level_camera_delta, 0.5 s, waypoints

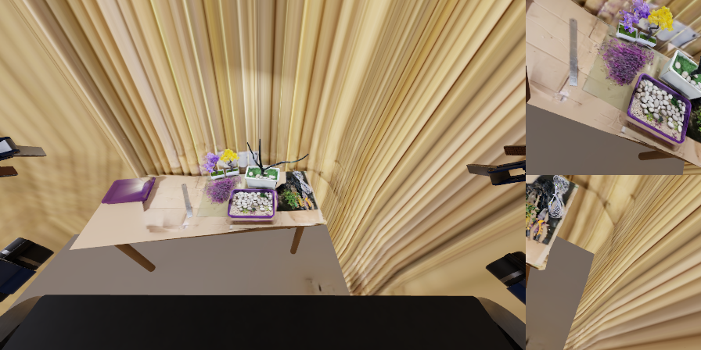R 507 258 310, 0 60 80, 88 -39 28, 75. L -527 265 307, 3 62 78, 86 -42 29, 75. Base. Camera 1065, 0 71 71, 100 0 0

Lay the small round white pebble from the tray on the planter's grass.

R500500500500500500500 B525503488
